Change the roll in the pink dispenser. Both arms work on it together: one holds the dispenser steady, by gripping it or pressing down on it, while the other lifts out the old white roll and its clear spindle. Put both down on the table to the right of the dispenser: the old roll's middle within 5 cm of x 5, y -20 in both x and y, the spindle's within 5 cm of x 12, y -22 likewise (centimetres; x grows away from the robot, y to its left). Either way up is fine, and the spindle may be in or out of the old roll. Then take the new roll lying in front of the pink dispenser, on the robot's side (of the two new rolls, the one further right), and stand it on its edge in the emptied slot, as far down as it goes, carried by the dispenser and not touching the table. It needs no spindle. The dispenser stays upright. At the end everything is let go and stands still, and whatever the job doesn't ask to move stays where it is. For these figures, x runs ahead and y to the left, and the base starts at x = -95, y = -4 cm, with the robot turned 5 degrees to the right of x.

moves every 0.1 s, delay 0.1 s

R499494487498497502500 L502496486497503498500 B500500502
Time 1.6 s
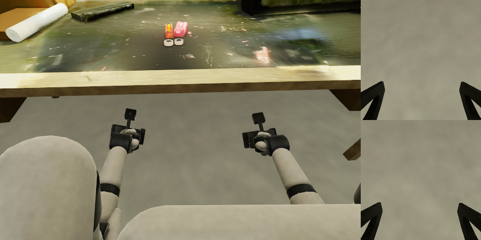C546 R585665378512569571598480503089e575607262 L440659380484565574597524500089e453607262

R499488474495494504500 L503492471493506495500
R500486467493493505500 L503493463492508495500
R502489465493493504500 L499496460491507495500
R503487466493493504500 L501496459491507495500
R502488466493493504500 L501494462492507495500
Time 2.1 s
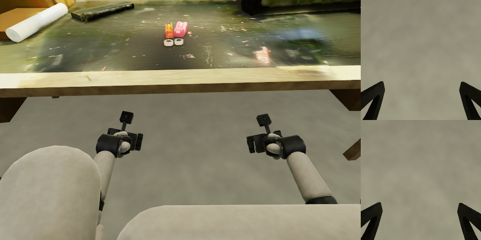C546 R583659366500576565598487515089e582607252 L443654367499573568598514487089e445607252

R501486467493493505500 L502492463491508495500
R500484466493492505500 L502491462490508495500
R501485470494493504500 L501490468492508495500
R501475475495495503500 L501480473494505496500
R500465478496496503500 L501470476496503498500
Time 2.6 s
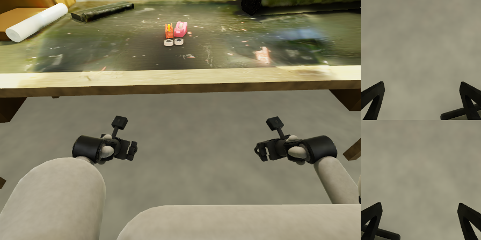C546 R583650350486582556596498527089e592603243 L444648350515581556596502473089e436603242

R500452489498497501500 L503456488
R500447496 L501453494
R499442501 L501448499
R500439503 L499442503e486487521
R500440502 L500443503e482481523
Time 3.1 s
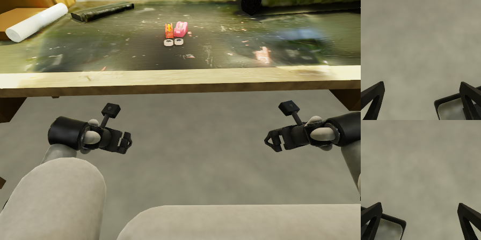C546 R583626345483583553595500530089e598599244 L445626345518583553596498471089e431599243

R500440502 L497445502
R504439501 L497444502
R506434500e525456518 L493445502
R507429502503498500500e520450513 L493444502
R506453503502500498500 L495463501
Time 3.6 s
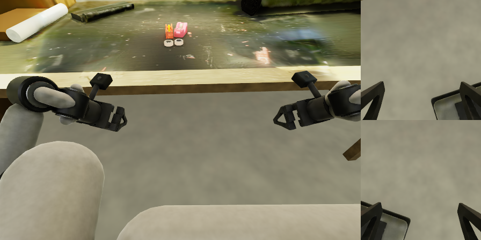C546 R582599346480582554595502532089e607586254 L446600345519582554595498470089e422587252

R502482500498503498500 L496482501
R500474497498500500500 L499473499
R498472498498501501500 L501477497
R501457501501499500500 L501464501
R501468500499502499500 L500473501
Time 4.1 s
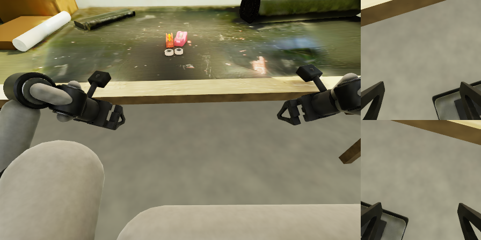C545 R582594348482582554595500531089e607581256 L443597348518582554595499470089e419582255

R501460500501499500500 L502464501
R501469500500500500500 L501473501
R499481499498502500500 L501484500
R499478506498500498500 L509484505501503504500
R496468511499497498500 L519477508502507506500e492466509
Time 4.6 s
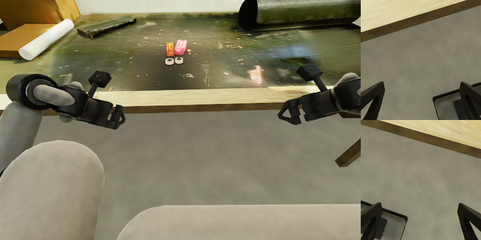C545 R584592353483583554595499531089e611576262 L446596353516582555595501470089e421580260

R498470520501492496500 L528477514505509509500
R498483524500488494500 L529482520508509511500
R500496519498489494500e526434507 L526492516507509509500e495481516
R503496519500489493500e518438508 L523492516507508509500e495480517
R503495522501488492500 L527491518507509510500
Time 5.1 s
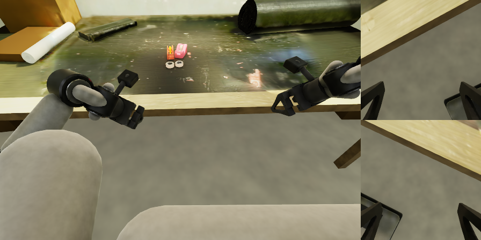C546 R581594357479584549589495546089e618562262 L459600355514581558588516456089e418577263

R502496519500489493500 L527492517506509509500
R500491519501489495486 L523490519507508509500
R498492519501488495486 L526492520507508509500
R498495516501489495493 L526493517506508508500e511492521
R497494518501488495490 L529490516507509508500
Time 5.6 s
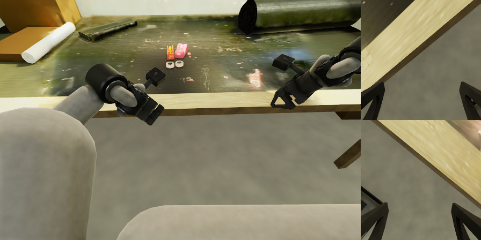C546 R581596365480588544576486563075e618546268 L473599362511577563576535445089e419569273

R494495519501485494490 L533492514507511510500
R495494515501489496494 L527494509505509507500
R494493517501488496490 L525489508507509508490
R495498519500485494490 L530491504509511511490e511491515
R493499521499483493485 L539494498508514512486e513491516
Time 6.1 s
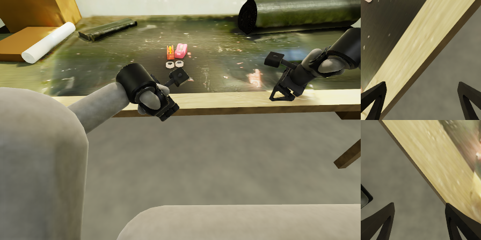C546 R580596373479590539558479579057e616542273 L486597367509571570559552439082e424563282

R492497523500482493490 L536492497508513512492
R494494515501489497495 L535491497509513512487
R495495505500497500500 L534491498509513512492
R498498500 L535492498509513513487
R498498500 L537490498509514512491
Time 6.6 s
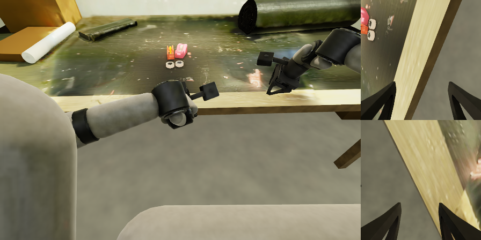C546 R579596380479591535540475588044e612541278 L503597363511564576530570436060e431557289

R498499500 L538490497509514512487
R498499500 L537490498509514512492e523486517
L538491497509514512487e525487517
L538493495509513513491
L537494495509513513487
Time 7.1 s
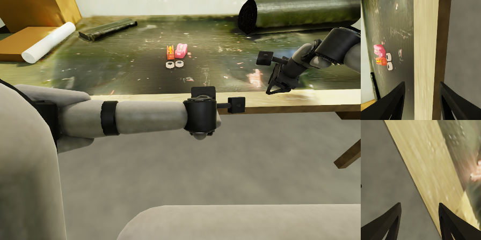C546 R578596380479591535540476588044e612541278 L521595361518556581499582443038e441549297

L537490497509514513492
L537491496509514513487
L539491495509514512491
L538492495508513511487
L532493496507511510492
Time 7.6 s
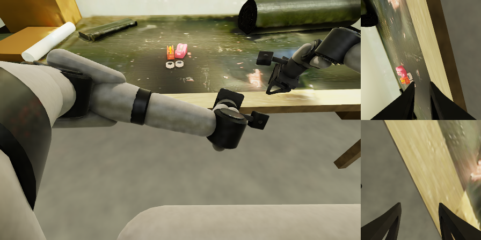C546 R579596380479591535540476588044e612541278 L538594359523550583468585458015e455539304

L526494496506510508500
L516495497504506504500
L512496498503504504492
L512498499503505505492
L513497498503505504500
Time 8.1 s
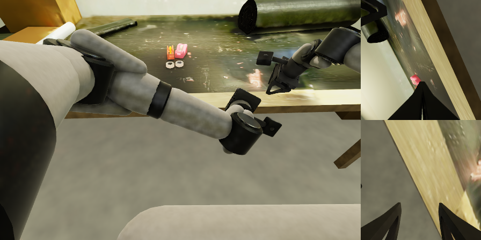C546 R579596380479591535540476588044e612541278 L546593357528547584455584468000e463533306

L512497498503504503500
L510498498503504503500
L510498498503504504500
L510497499502504504500
L510497498502503503500
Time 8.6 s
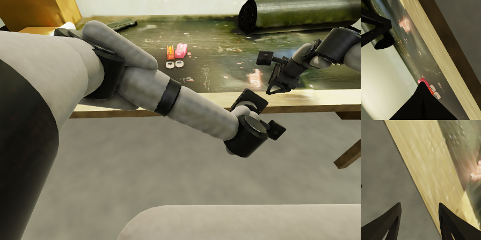C546 R579596380479591535540476588044e612541278 L551592356531545584449582474000e468531306

L506497499502502501500
L503499499
hold
hold
B505502500
B510503501
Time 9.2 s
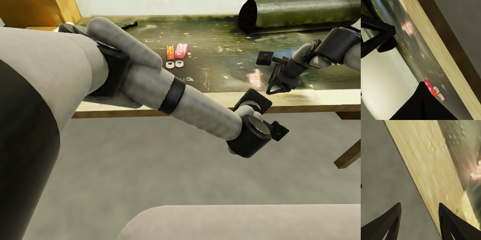C546 R579596380479591535540476588044e612541279 L553592356532545584447581477000e469530306

B514505501
B517507502
B518507502
B518508501
B518507502
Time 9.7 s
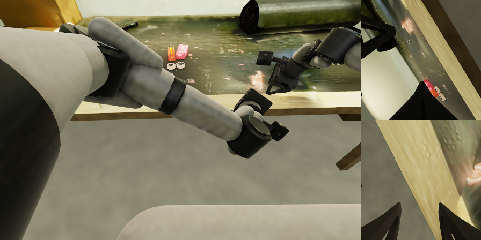C546 R582595384479591534539476589044e617541284 L557592361531544584447581476000e474529309

B518508502
B518507502
B518507502
B518507502
B518508501
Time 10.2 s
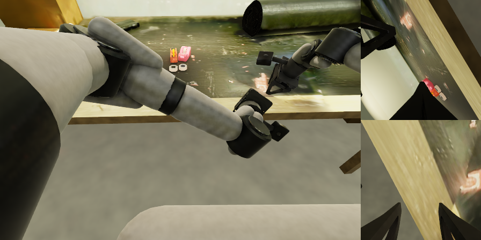C546 R577596380479591535540476588044e611541279 L551592357532544584447581477000e468530306

B518508502
B518508502
B518508502
B518507502
B518507502
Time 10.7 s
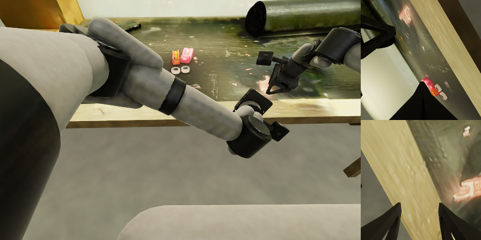C545 R579594383479591535540476589044e613539282 L553590360531544584447581477000e470528309

B519507502
B519507502
B519508502
B518508502
B518508501
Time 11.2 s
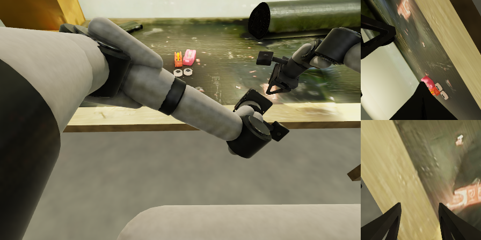C546 R578597382479591535540476589044e612542281 L553593358531544584447581477000e470531307

B518507501
B518507502
B518507502
B518508502
B518508502
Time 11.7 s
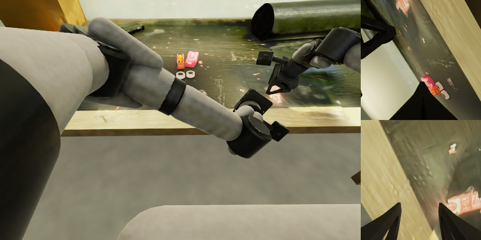C545 R578597384479591534539476589044e613543283 L553593360531544584447581477000e470531309

B518508502
B518507502
B518507502
B518507502
B518508502
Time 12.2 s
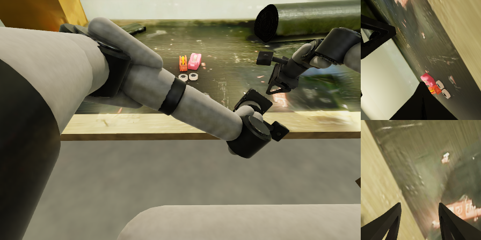C545 R582597381479591534539476589044e616543280 L556594357531544584447581476000e474531306

B518508501
B518508501
B518507502
B519507502
B519507502
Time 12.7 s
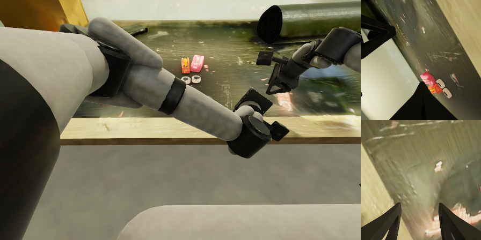C545 R576596380479591535540476589044e610542279 L550592356531544584447581477000e467530305

B519507502
B518508502
B518508502
B518508502
B518507502
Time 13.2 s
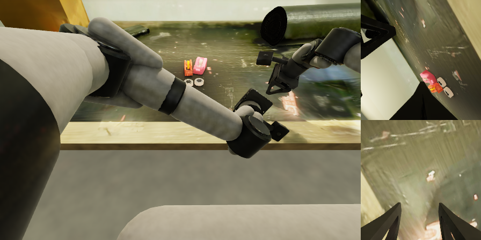C545 R577595383479591535540476588044e611541282 L552591359532544584447581477000e468529309

B518507501
B518507501
B518507502
B518508502
B518508502
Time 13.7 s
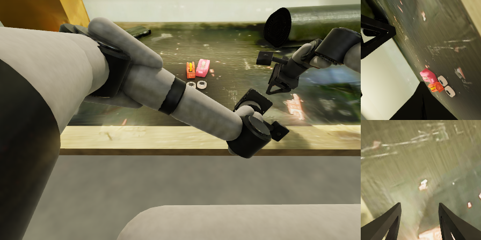C545 R580596383479591535540476588044e614542282 L555592359532544584447581477000e471530309

B518508502
B518507502
B518507502
B519507502
B519507502
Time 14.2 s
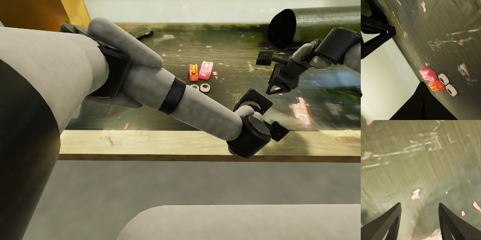C546 R578599386479591534539476589044e612545285 L553595362531544584447581477000e470533311

B519508501
B518508502
B518508502
B518508502
B518507502
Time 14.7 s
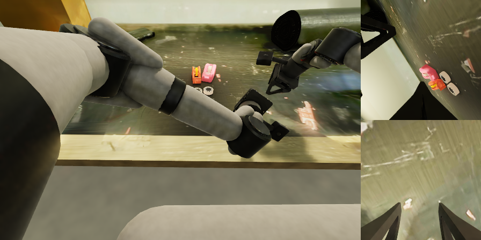C546 R579597377479591535540476588044e613543276 L554593354532544584447581477000e470531304

B518507502
B518507502
B518507501
B518508502
B518508502
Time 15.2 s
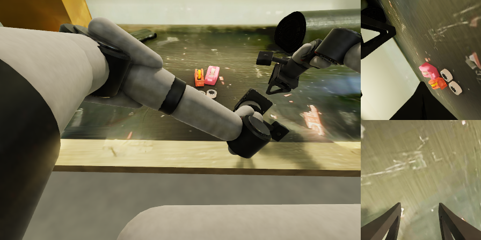C546 R582596382479591535540476588044e616542281 L557592358532544584447581477000e474530308

B518508502
B518507502
B519507502
B519507502
B519507501
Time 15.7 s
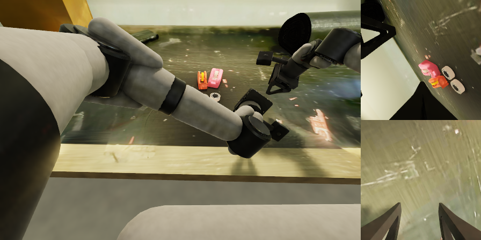C546 R576596382479591535540476588044e610541281 L550592358532544584447581477000e467530308

B518508501
B518508502
B518508502
B518507502
B518507502
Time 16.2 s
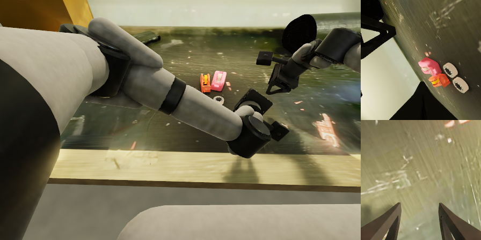C546 R578597382479591535540476588044e612543281 L552593358532544584447581477000e469531308

B518507502
B518507502
B518507502
B518508502
B518508501
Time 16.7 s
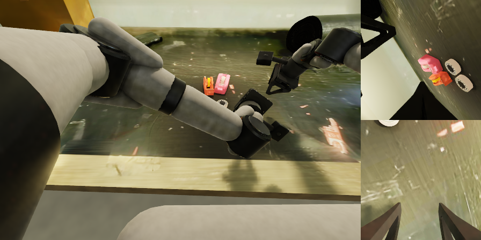C545 R580595381479591535540476588044e613541280 L554591357532544584447581477000e471529307

B518508501
B519507502
B519507502
B518507502
B518507502
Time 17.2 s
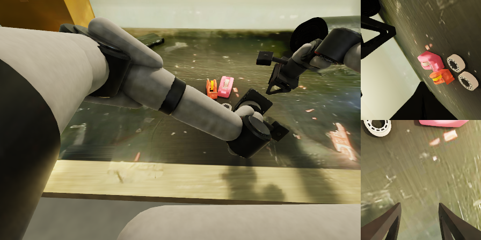C546 R582596376479591535540476589044e616542275 L556593352531544584447581477000e473530301

B518508502
B518507502
B518508502
B518507502
B518508502
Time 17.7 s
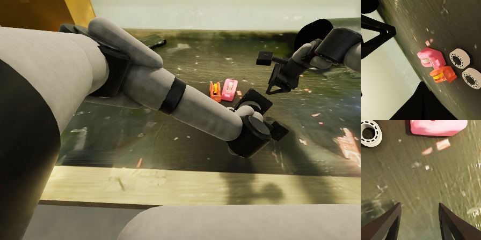C546 R579597381479591534539476589044e614542280 L554593357531544584447581477000e471531306

B519507502
B519507501
B519507501
B518508502
B518508502
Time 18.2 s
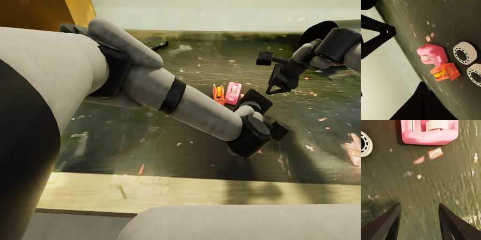C546 R576600380479591535540476588044e610546279 L551596357531544584447581477000e468534306

B518508502
B518507502
B518507502
B518507502
B518507502
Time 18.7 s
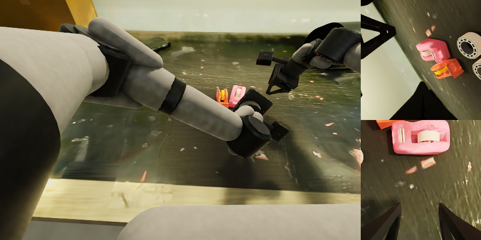C546 R578594379478591534538476589044e614540279 L553590355530544584447581476000e471528303

B518507502
B518508501
B518508501
B519508502
B519507502
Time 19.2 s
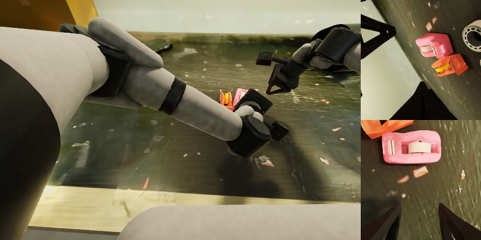C546 R577596382479591535540476588044e611541281 L551592358532544584447581477000e468530308

B519507502
B518507502
B518507502
B518508502
B514506501
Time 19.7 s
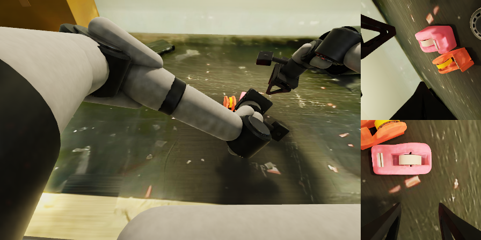C546 R578595381479591535541476588044e611540279 L552591357532544584447581477000e469529307

B509504501
B505502500
hold
hold
hold
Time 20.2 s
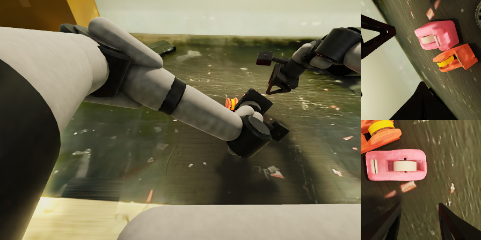C545 R578594382479591535540476589044e612539281 L553590358531544584447581477000e470528307

hold
R493503500500501496500 L506508510
R487506499499502491500 L511518521499499501500
R481508500498502489500 L515523525
R484500502500500494500 L513515512
R485499503500501493500 L513515512
R488505500499503490500 L514517517
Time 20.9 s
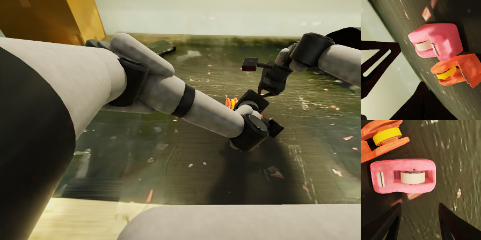C545 R572597381492594533539473588044e608540286 L556598367529545584445580477000e476533308

R483506500498502491500 L513519520498499500500
R486503501499500494500 L511513511
R490503503500502493500 L509509503
R490506502499503492500 L504509500
R486507501498501493500 L502509499
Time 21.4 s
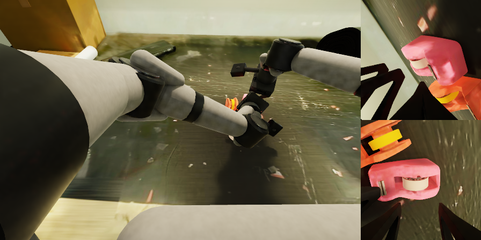C545 R568601381508595530539469587044e601540292 L560605374529546584445580475000e481539308

R489503502499500495500 L502506499
R494502503 L504503499
R496505502 L505503499
R502507502 L503505499
R502509502 L502506499
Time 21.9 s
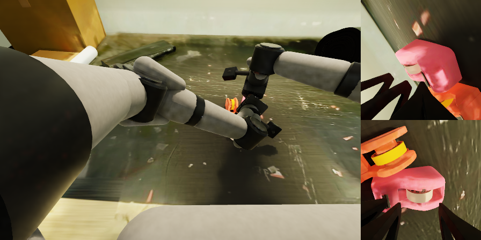C545 R565603382513595529538468587044e596540296 L561607374528546584446580474000e482542308

R501508502 L501505499
R500507502 L501504498
R499505501 L501504498
R499503501 L501504498
R499502500 L501504498
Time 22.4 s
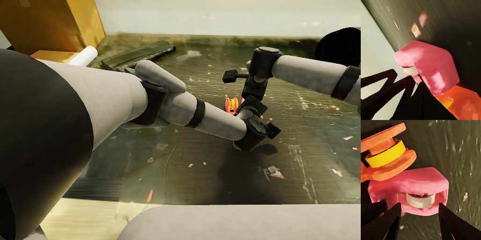C545 R565606382514595529538468587044e596541297 L561608374529545584446580475000e482543308

R498502500 L501503498
R498502500 L501503498
R499502500 L501503498
L501503498
L500503498
L500503498
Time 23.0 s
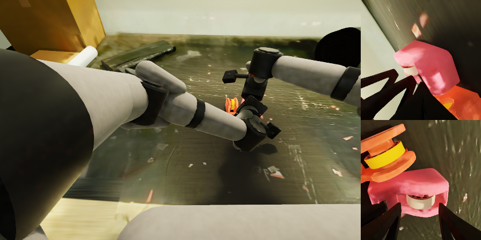C545 R565606383514595529538468587044e596542297 L561608374529545584446581476000e482543308

R500503501 L500503498
R500506502 L501503498
R500506502 L500503498
R500506502 L500503498
R502506503 L500503498
R501506502 L500503497
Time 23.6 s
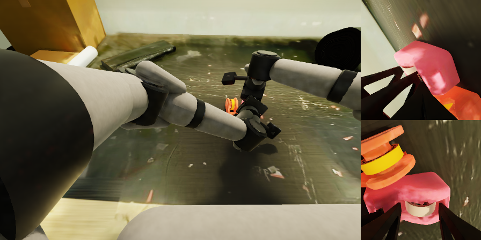C545 R565609384514595529538467587044e595543297 L561608374529545584446581476000e482543308

R501503500 L500503498
L500503498
L500503498
L499503498
L499503498
L500503498
L500503498
L500503498
R500500499500500501483 L500503498
R500500500500500501483 L500503498
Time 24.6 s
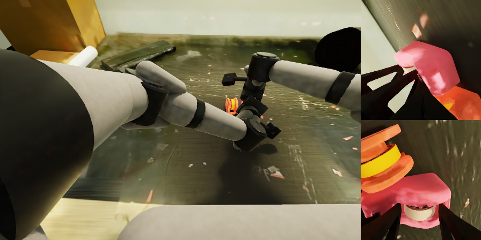C545 R566610384514595529538467587040e595544297 L561608374530545584446581476000e482543308

R501500499500501500491 L500503497
R501500499500500500493 L500503497
R501500499499500500493 L500503497
R501500499499500500493 L499503498
L499503498
L499503498
L499503498
L499503498
L499502498
L499503498
L499503498
L499503498
R500492500497500501490 L499503498
R500484500495501502490 L499503498
R500478501496501502490 L499503498
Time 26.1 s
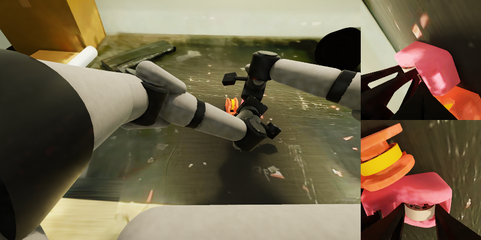C545 R566609384513596526539471588035e594543298 L561608374530545584446581476000e482543308

R499473503498500502490 L498503499
R500473503498500501490 L498502499
R502473503498500501490 L498501499
R515478504500501501490 L498497499
R527486503500502501490 L498493500
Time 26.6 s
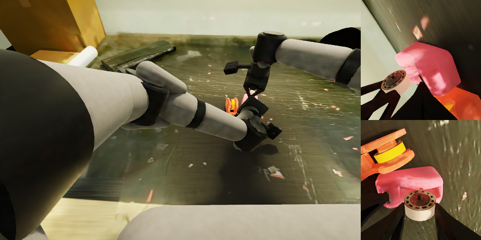C545 R565599383508598519539479590035e594535298 L562608374530545584446581476000e482543308

R539493501500504501490 L497486500
R542495501501504502490 L497479503
R539501500499504502490 L494471495
R535507500498504502490 L491464488503499499500
R530510501497503503490 L486464487502497497500
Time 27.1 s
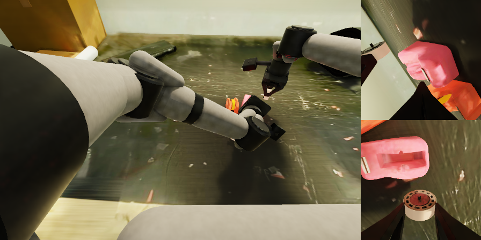C545 R580599382505599515543484589035e600533294 L561604369531549582445579474000e479539308

R528511501497503503490 L480467491501495495500
R529513501496503503490 L472474502499492490500
R527513501496503503490 L468480510498489486500
R527513502496503503490 L464485514497487485500
R525512502497502503490 L464491510496488485500
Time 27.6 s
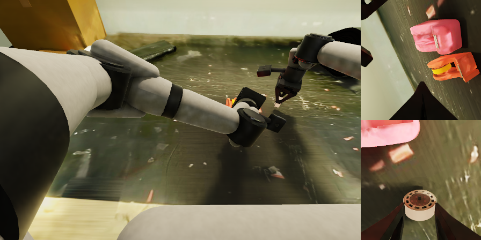C545 R593607381498600506547496588035e601536292 L551595365530549582461585464000e467536308

R518508503501501506490 L465487511496488484500
R510505503505501510490 L463488511496488485500
R507501502508501514490 L464489511496488485500
R511499502510502514490 L464489510496488485500
R509498502511502515490 L464489510496488485500
